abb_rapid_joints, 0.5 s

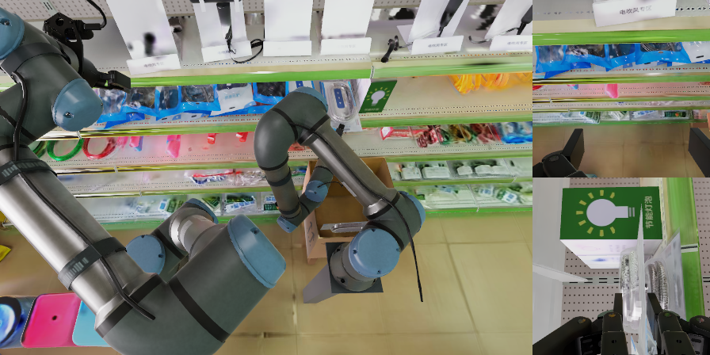R joints -46 -160 -130 111 20 88, 522 -326 57, 90 -43 0, 0 0 -100, 23. L joints -45 -53 -110 -84 70 41, 375 362 444, 51 2 -86, 0 -100 -2, 88. Camera -154 -33 953, 46 1 -89, -2 -100 -2
T_ROB_R: MoveAbsJ [-45.7,-159.5,-130.4,110.9,20.4,87.9], vmax, fine, tool0;
T_ROB_R: g_MoveTo 22.6;
T_ROB_L: MoveAbsJ [-44.6,-53.0,-110.0,-83.6,69.8,40.7], vmax, fine, tool0;
T_ROB_L: g_MoveTo 87.5;

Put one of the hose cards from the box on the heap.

T_ROB_R: MoveAbsJ [-45.5,-162.6,-128.1,111.8,19.5,87.9], vmax, fine, tool0;
T_ROB_R: g_MoveTo 45.8;
T_ROB_L: g_MoveTo 87.6;
